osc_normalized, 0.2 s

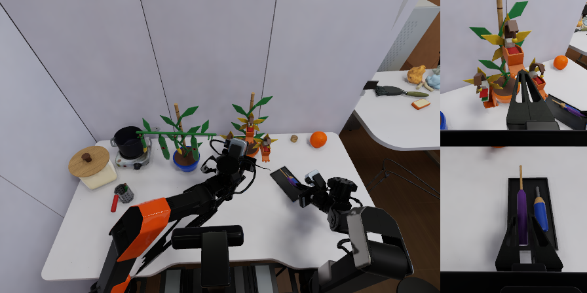R 327 -312 63, 76 41 -50, 47 -88 0, 12. L 370 -108 269, 91 -42 -6, -42 -91 1, 0. Camera -88 -18 814, 64 -1 -77, -2 -100 -1

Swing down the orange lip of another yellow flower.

[0.000, 0.000, 0.000, 0.000, 0.000, 0.000, 1.00, 0.070, -0.036, -0.008, 0.000, 0.000, 0.000, 1.00]
